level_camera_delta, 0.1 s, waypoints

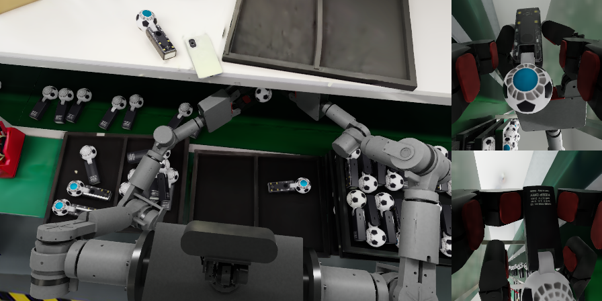R 193 950 797, -59 22 78, 23 97 -10, 13. L 170 967 726, 83 -9 55, -6 -100 -7, 106. Camera 1226, 2 91 41, 100 -2 0

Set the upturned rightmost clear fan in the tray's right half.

R500500499500500500490 L500500500500500500501
